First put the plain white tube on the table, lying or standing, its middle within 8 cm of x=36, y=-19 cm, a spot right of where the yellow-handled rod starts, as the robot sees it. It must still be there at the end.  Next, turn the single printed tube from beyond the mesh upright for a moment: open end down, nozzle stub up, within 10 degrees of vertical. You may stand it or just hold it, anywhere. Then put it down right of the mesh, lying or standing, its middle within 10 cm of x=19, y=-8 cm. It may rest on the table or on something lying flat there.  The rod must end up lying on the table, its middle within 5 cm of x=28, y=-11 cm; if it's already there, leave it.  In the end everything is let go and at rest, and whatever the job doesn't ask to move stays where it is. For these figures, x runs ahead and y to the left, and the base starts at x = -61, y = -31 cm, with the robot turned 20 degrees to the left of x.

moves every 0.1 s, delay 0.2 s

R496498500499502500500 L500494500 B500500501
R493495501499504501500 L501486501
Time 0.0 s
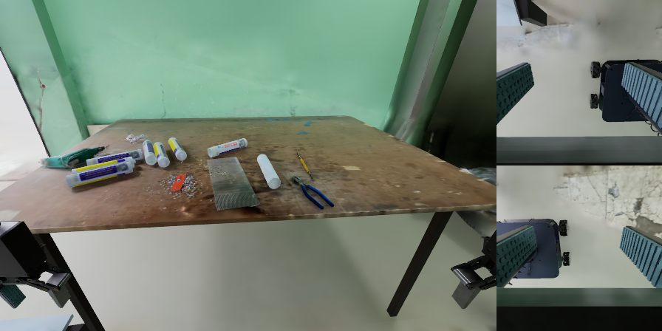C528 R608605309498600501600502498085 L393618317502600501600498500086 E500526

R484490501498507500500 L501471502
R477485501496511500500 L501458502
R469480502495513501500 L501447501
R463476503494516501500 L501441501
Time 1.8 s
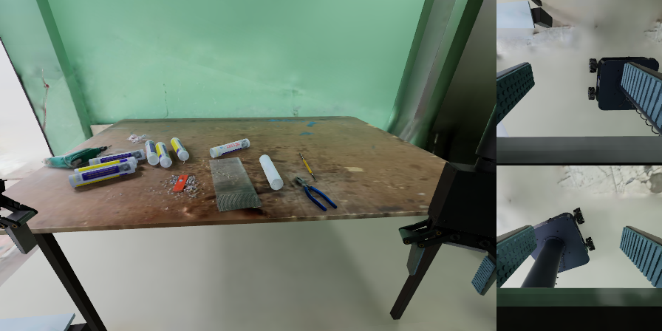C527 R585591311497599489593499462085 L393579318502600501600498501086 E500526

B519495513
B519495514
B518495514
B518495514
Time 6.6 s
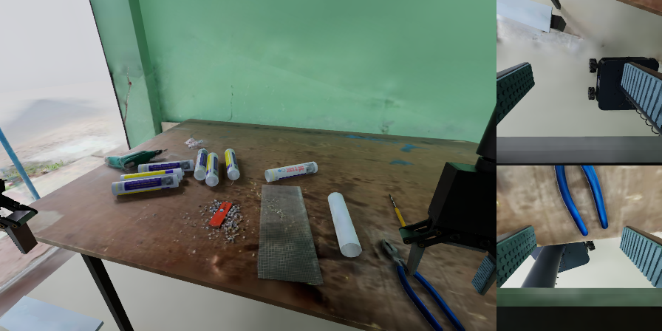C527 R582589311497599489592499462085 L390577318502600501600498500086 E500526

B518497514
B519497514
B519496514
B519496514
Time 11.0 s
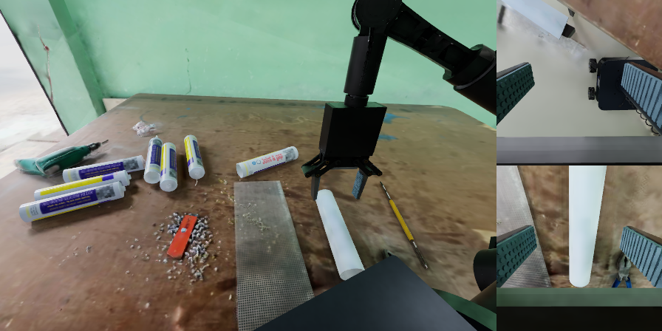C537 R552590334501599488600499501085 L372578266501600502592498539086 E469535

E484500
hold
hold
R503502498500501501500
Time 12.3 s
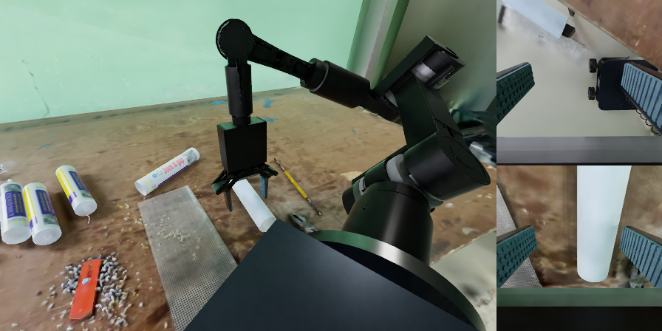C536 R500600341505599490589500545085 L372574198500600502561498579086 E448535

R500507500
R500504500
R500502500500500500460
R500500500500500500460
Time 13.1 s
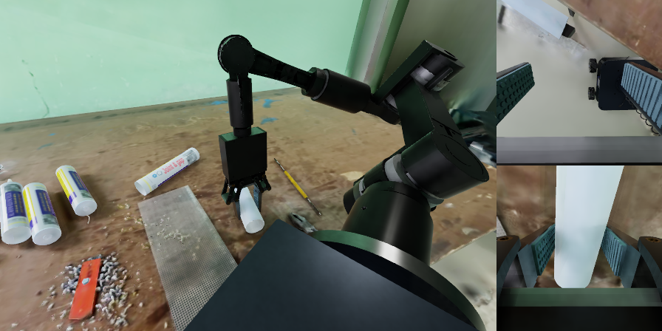C536 R500603341505599490590500544047 L372574198500600502561498579086 E448535

R500500500500500500460
R500495500
R500489500
R500481500
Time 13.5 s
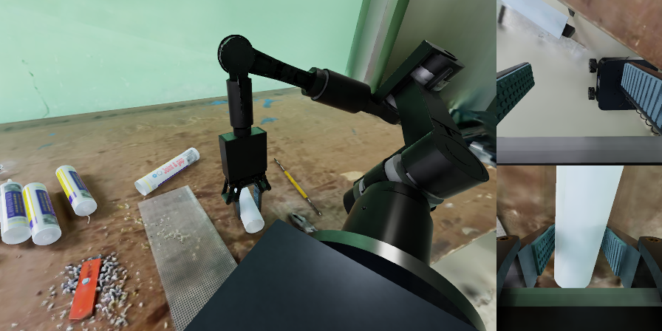C536 R500603341505599490590500545047 L372574198500600502561498579086 E448535

R500476500
R499480500
R499485500
R500493500
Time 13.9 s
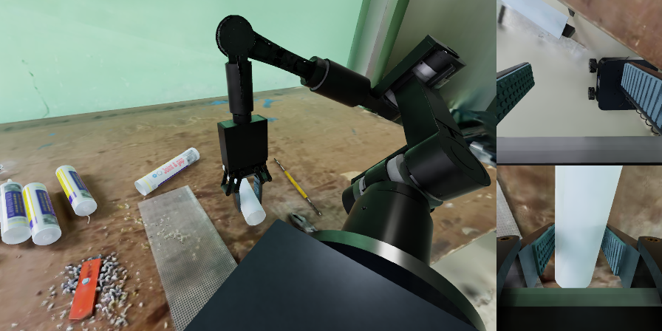C536 R500595341505599490589500545047 L372574198500600502561498579086 E448535

hold
hold
hold
R502500505
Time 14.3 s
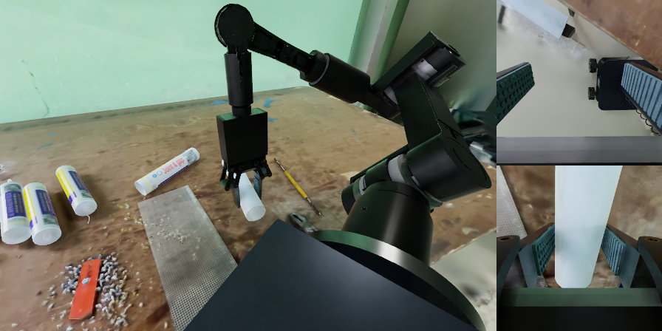C536 R500593341505599490589500545047 L372574198500600502561498579086 E448535

R505500510500501500490
R510500521499504500490
R514499531499505499490
R519499541500507499490
R522500547500508500490
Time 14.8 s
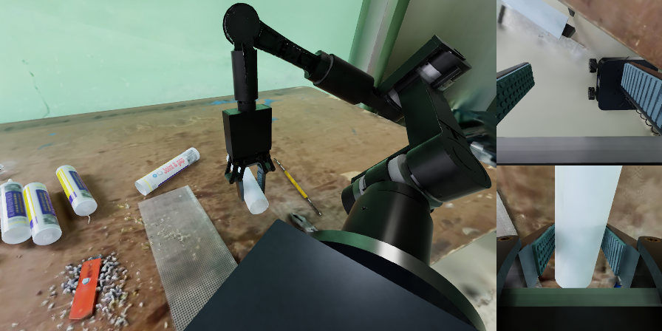C536 R504592349505599489591500541046 L372574198500600502561498579086 E448535

R522501547500508500490
R521502545500507500490
R516508535500506500490
R512514526500505500490
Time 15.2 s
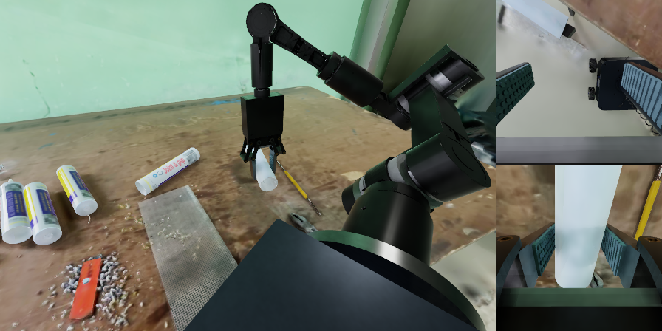C536 R512592367504599489594500533046 L372574198500600502561498579086 E448535

R507517515
R503520506
R502517502
R501513501
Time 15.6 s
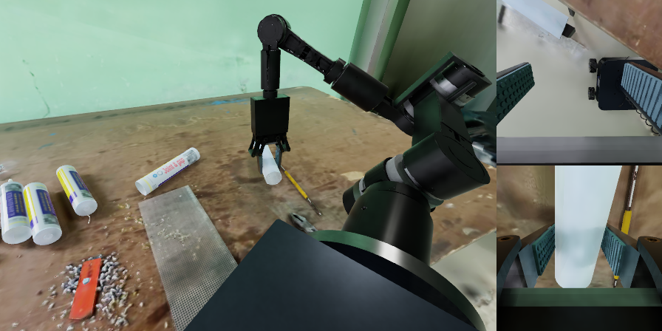C536 R516599377503599488596500527046 L372574198500600502561498579086 E448535

R500507500
R500504500
R500502500500500500520
R500500500500500500520
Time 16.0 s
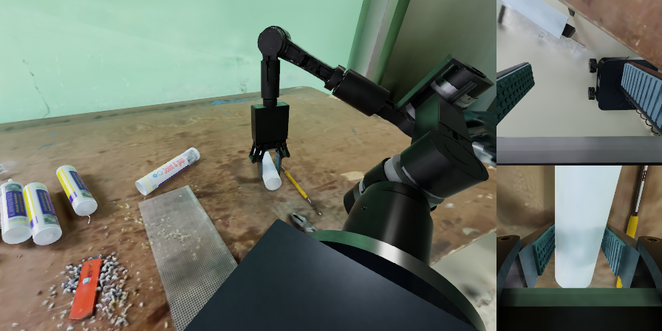C536 R516603377503599488596500527046 L372574198500600502561498579086 E448535

R500500500500500500519
R500500500500500500508
hold
hold
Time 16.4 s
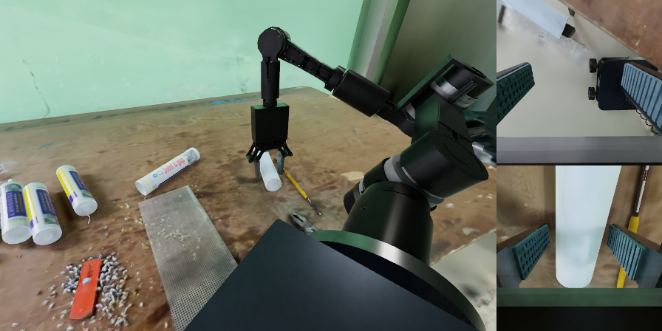C536 R516603377504599488596500527064 L372574198500600502561498579086 E448535

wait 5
R500495501
R500490502
R498478503
R496468504500501500500
R485467505500504500500
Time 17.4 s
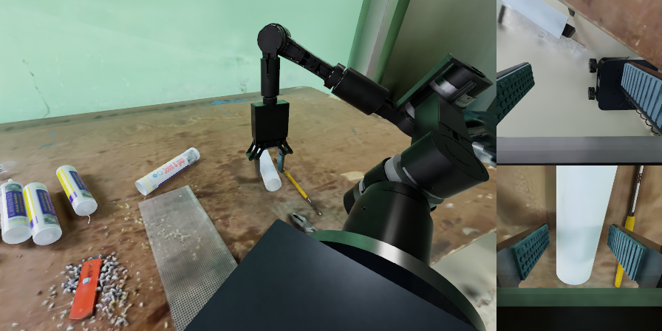C536 R516598378504599488596499527064 L372574198500600502561498579086 E448535

R476470505500507501500
R463481504501511502506
R453492504501514502506
R448498504500514501508
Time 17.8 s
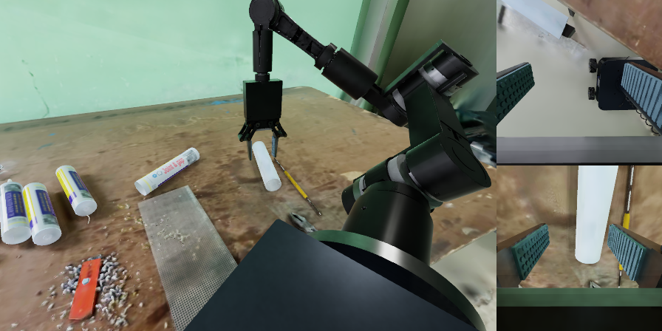C536 R506586380501599489599501515065 L372574198500600502561498579086 E448535

R445500504500515502505
R444501504501516502507
R445501504501516502506
R445501503500515502507
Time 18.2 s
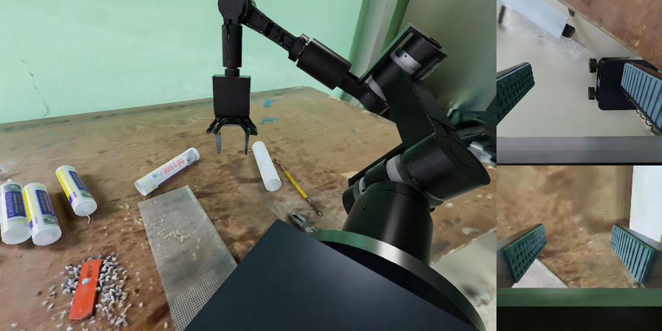C536 R486585382496599489600504494070 L372574198500600502561498579086 E448535

R445501503500516502506
R445502503501516502507
R445502504501515502506
R452501503500513501506
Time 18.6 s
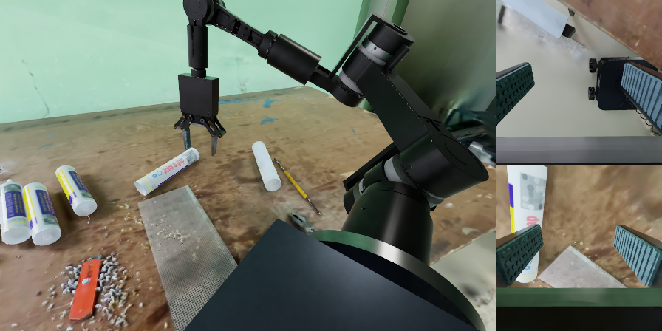C536 R458586384489599492593508465077 L372574198500600502561498579086 E448535

R460501501500511501505
R473501500501508501505
R484501500500504500500
R492501501
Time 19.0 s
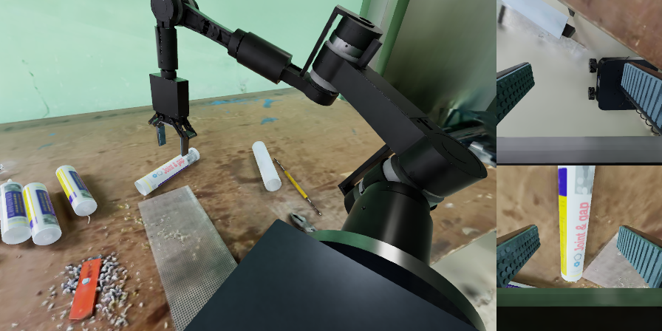C536 R441586384486599495586510450081 L372574197500600502561498579086 E448535

R498501500
R500500500
hold
hold
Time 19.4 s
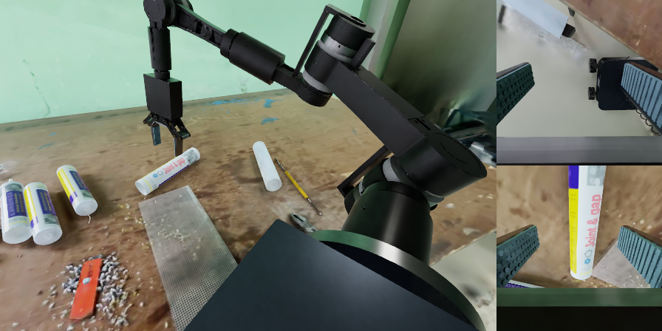C536 R439586385486599495585509448081 L372574198500600502561498579086 E448535

R505499501501499500500
R511498501501497500500
R525498502501494499500
R536497503501491498500
R547497506502487498500
R555498506502485498500
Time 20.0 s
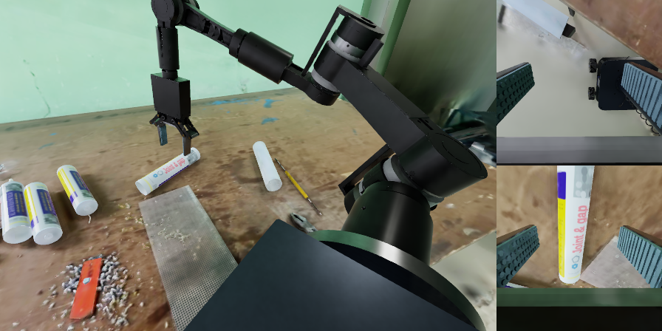C536 R449585386488599495590509456081 L372574198500600502561498579086 E448535

R557498506502486498500
R558498506502485497500
R558498506502485497500
R557498506502485498500
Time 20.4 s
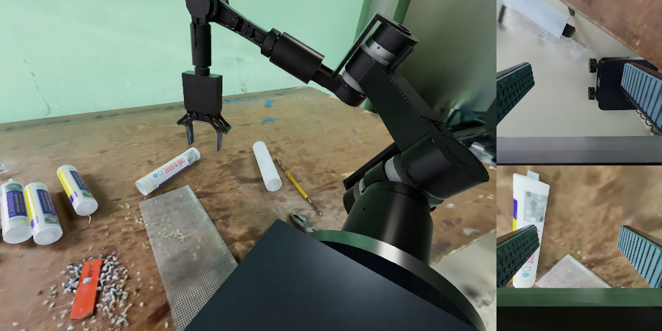C536 R470585388492600496597506477081 L372574198500600502561498579086 E448535

R558499506502485498500
R558499506503486498500
R550498505502488498500
R543498504501489498500
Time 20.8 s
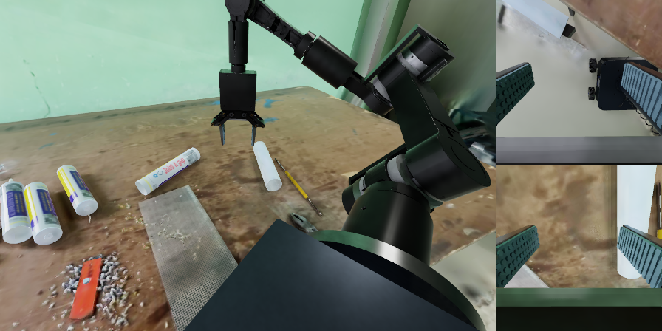C536 R495584390497600498600503502081 L372574198500600502561498579086 E448535

R529499503501493499500
R518500502501496499500
R508500501
hold
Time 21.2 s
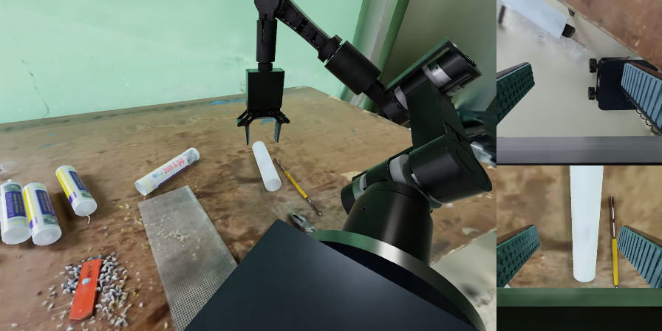C536 R512583392500600500598500518081 L372574198500600502561498579086 E448535

hold
hold
R500504500
R501508500500501500500
R502514501
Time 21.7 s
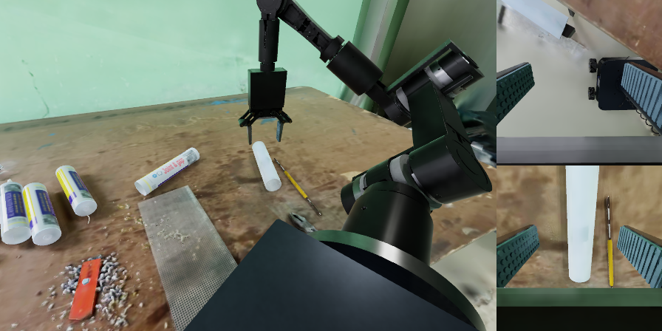C536 R513584392500600501598500518081 L372574198500600502561498579086 E448535

R502520501500501500500
R502524500
R502527500500501500500
R501525501
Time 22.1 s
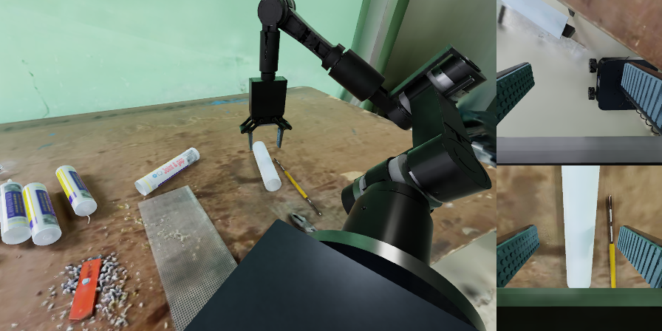C536 R513591392500600501599500517081 L372574198500600502561498579086 E448535

R500521500
R500516500
R501511500
R500507500
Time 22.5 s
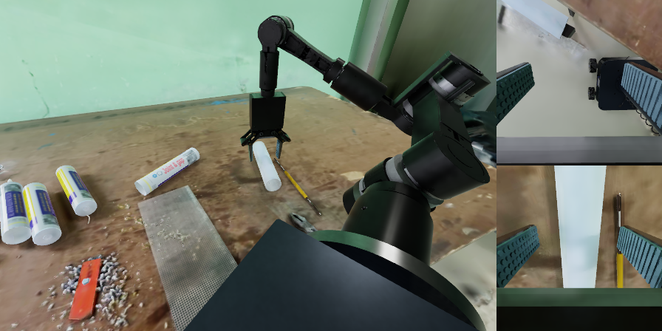C536 R513600393500600501599500517081 L372574198500600502561498579086 E448535

R500504500
R500502500500500500460
R500500500500500500460
R500500500500500500460
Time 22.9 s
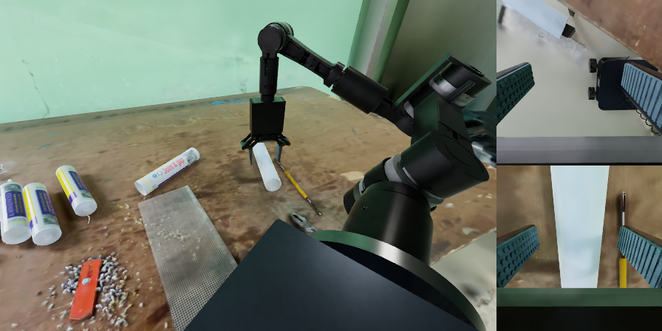C536 R513602392500600501599500516073 L372574198500600502561498579086 E448535

R500500500500500500460
R500500500500501500460
R500501500500501500460
R500500500500500500460
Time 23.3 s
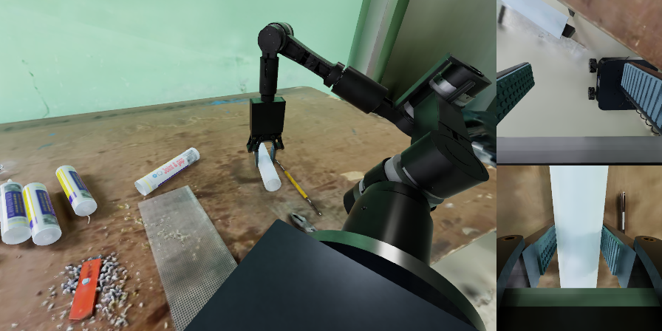C536 R513602392500600501599500516044 L372574198500600502561498579086 E448535

R500494500
R500489500
R500482500
R500476500
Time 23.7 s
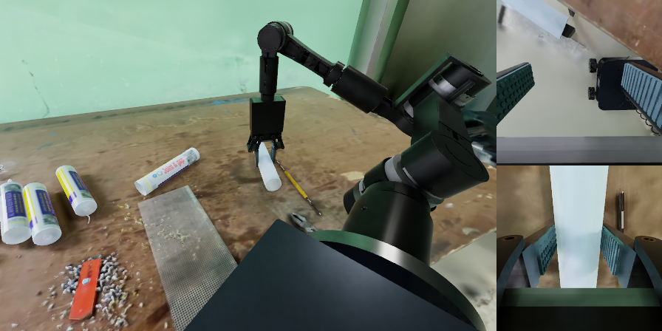C536 R514601393501600501599499516044 L372574198500600502561498579086 E448535

R499479500
R499485500
R500493500
hold
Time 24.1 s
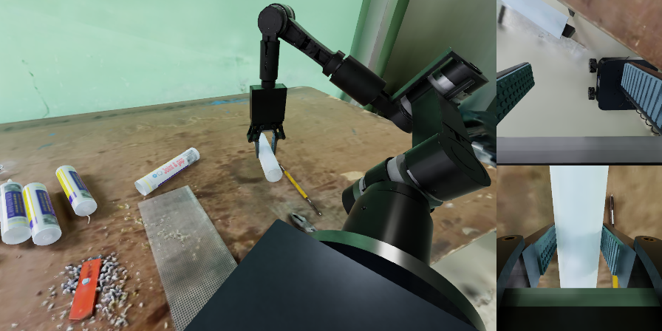C536 R514592393501600501599499516044 L372574198500600502561498579086 E448535

hold
hold
R500500495500499500490
R501499490499498500490
R503500480499496500490
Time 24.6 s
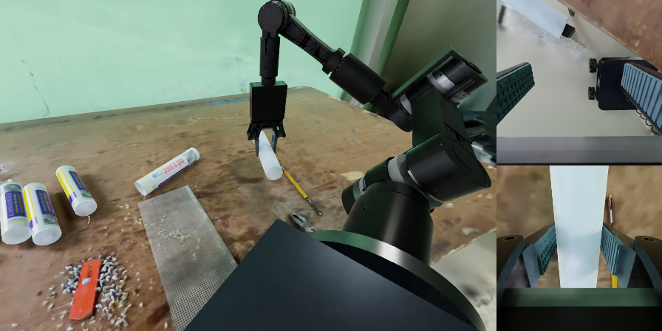C536 R514592392500600501599499517044 L372574198500600502561498579086 E448535

R505501472500494500490
R505507474500494500490
R504513477500495501490
R502517486
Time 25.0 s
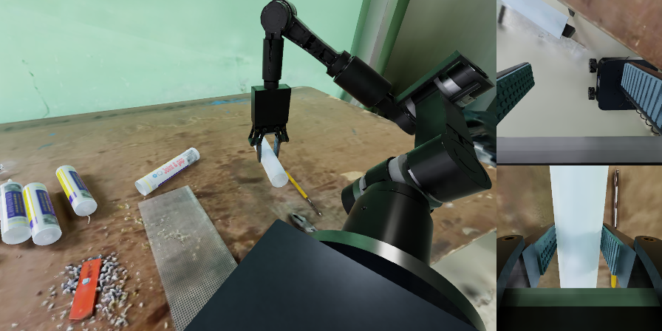C536 R516593382501600500597499524044 L372574198500600502561498579086 E448535

R501519495
R501516498
R500512499
R500507500
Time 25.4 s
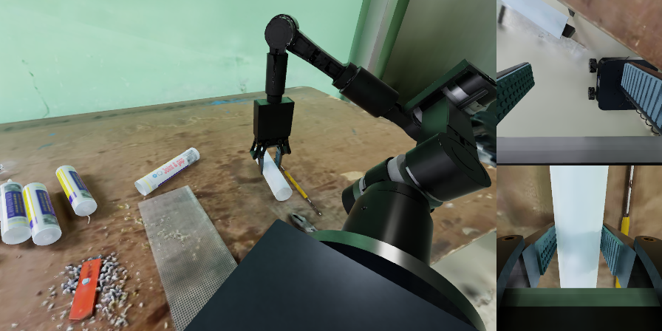C536 R516600378500600500596500527044 L372574198500600502561498579086 E448535

R500504500
R500502500500499500523
R500500500500499500523
R500500500500500500521
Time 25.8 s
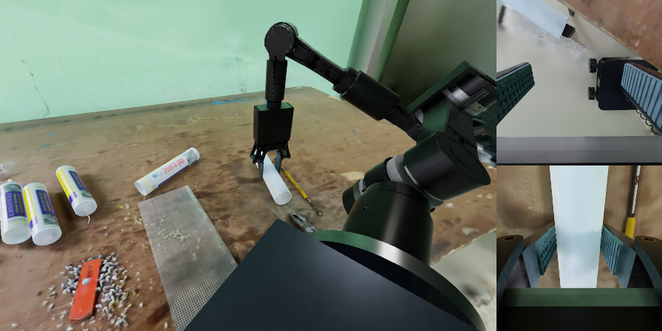C536 R516602378500600500596500527044 L372574198500600502561498579086 E448535

R500500500500500500508
hold
hold
hold
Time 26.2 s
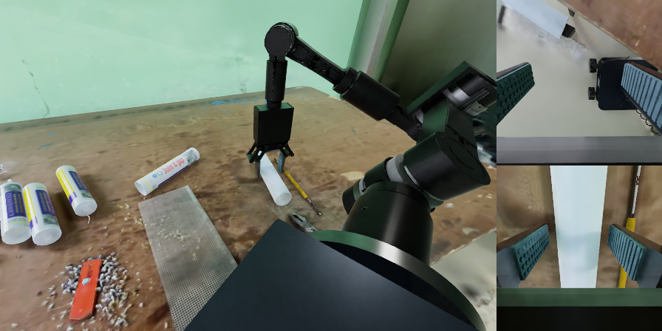C536 R516602378500600500596500527064 L372574198500600502561498579086 E448535

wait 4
R500494500
R500488500
R497476501500501500500
R494466501499503500500
R480469502498506501500
R467475504498510502500
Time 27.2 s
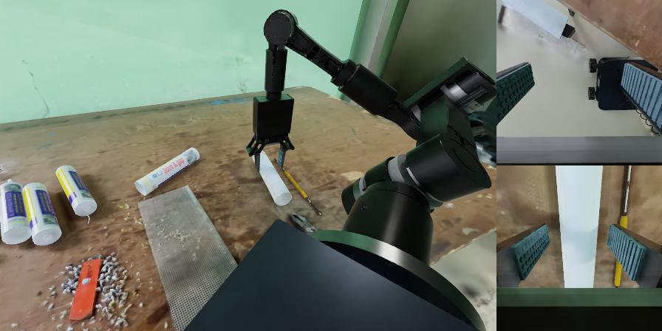C536 R515594378500600500597500526064 L372574198500600502561498579086 E448535

R454487505497514502507
R445497506495517503507
R441500506495517503509
R441501506495517503506
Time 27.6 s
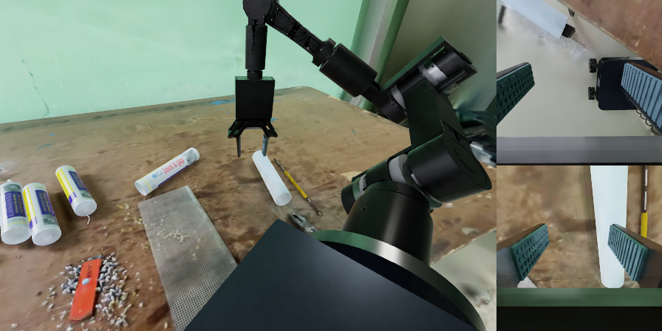C536 R496585380495600495600505503068 L372574198500600502561498579086 E448535

R441502506495518503508
R441502506495518503506
R441502506495517503508
R441501506495518503506
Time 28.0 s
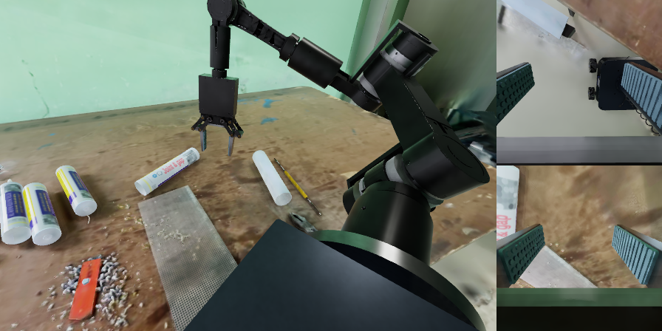C536 R474586383489599490597509477074 L372574198500600502561498579086 E448535

R447501504496516503507
R453502504496514503505
R468501503497509502505
R482501501498505500500
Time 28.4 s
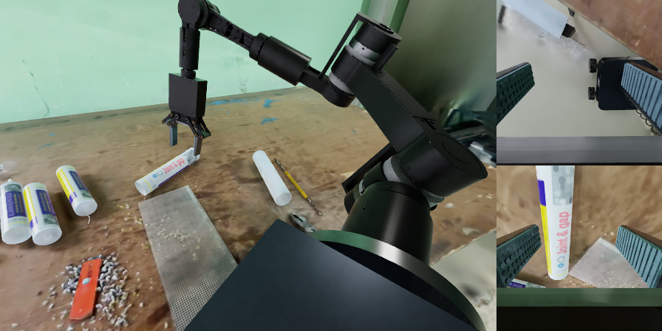C536 R447586385480597486586511449080 L372574198500600502561498579086 E448535

R492501499
R498501500
hold
hold
